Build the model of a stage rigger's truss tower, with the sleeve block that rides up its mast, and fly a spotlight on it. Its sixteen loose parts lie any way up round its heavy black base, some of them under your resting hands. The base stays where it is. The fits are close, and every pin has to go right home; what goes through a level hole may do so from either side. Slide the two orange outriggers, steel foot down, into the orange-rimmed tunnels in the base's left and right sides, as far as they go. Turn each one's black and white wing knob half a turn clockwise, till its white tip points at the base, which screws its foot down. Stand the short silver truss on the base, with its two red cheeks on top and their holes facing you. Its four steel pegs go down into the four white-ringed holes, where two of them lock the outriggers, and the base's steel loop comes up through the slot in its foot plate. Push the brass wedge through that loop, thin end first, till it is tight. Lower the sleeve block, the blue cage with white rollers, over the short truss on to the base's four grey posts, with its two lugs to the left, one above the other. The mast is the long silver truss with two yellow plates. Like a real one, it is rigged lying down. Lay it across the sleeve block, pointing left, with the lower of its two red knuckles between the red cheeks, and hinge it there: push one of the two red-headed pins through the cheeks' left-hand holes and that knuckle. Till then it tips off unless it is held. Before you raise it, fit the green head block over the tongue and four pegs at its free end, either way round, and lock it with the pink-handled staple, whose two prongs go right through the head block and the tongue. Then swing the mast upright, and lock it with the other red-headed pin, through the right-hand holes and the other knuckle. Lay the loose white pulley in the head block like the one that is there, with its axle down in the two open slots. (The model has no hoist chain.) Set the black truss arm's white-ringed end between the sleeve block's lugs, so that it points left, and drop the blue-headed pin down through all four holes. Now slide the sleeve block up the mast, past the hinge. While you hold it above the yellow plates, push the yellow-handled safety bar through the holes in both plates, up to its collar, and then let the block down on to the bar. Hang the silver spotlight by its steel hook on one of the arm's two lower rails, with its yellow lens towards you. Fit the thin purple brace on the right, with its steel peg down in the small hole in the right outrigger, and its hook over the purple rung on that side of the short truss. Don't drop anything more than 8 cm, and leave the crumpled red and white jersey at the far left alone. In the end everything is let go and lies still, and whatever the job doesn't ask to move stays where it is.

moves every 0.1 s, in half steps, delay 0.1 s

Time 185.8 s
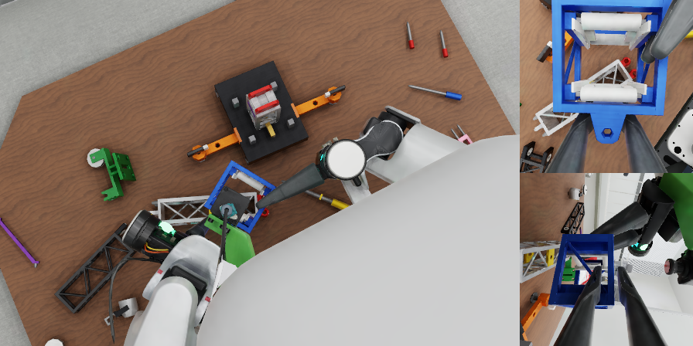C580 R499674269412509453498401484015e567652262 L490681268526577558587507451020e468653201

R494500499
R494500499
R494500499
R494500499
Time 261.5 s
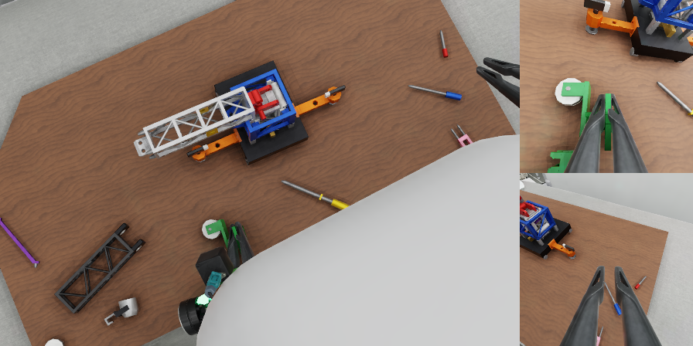C580 R559662308429538560565501576010e603638242 L491693266485547587591471531004e482657192

L502506501
L502504501
hold
hold
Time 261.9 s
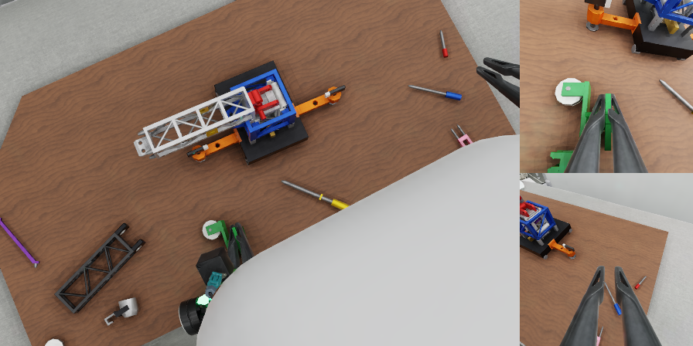C580 R559662308429538560565501576010e603638242 L491694266485547587591472531004e483657193

hold
L500500500501500498514
L500500500501500498511
L501500498500500500508
hold
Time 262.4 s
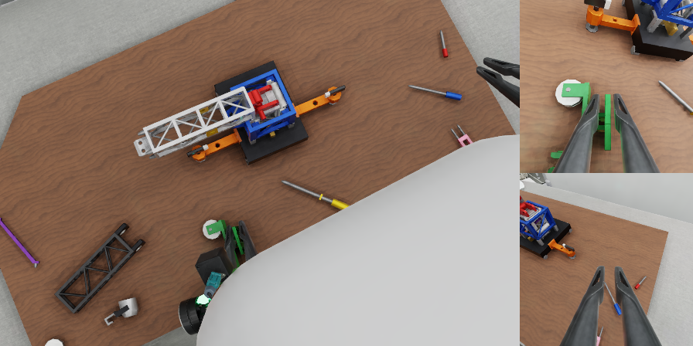C580 R559662308429538560565501576010e603638242 L491694266485547587590471531014e483657192

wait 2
L502496492
L503490484
L503490475
L504488473
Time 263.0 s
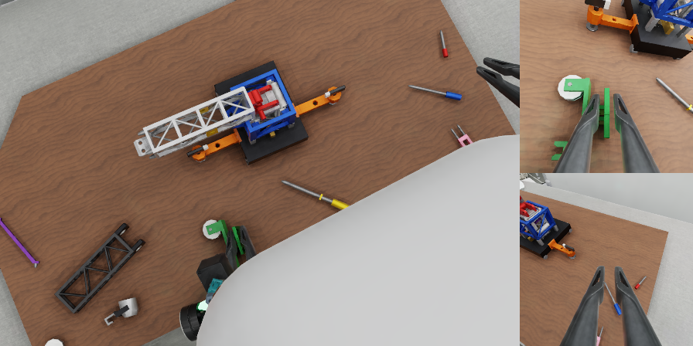C580 R559662308429538560565501576010e603638242 L491693264485546587590471531014e483656190

L504488473e513492469
L503492481e517494475
L501490489494512504511
L501484494490528511511
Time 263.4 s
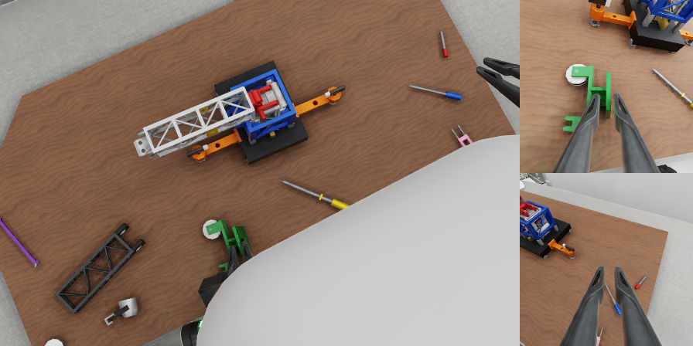C580 R559662308429538560565501576010e603638242 L492691260486548587591472530017e483655185

L498482495488534514506
L497484496488534514500
L495486496488534514500e467490499
L495486496488532516500e469490500
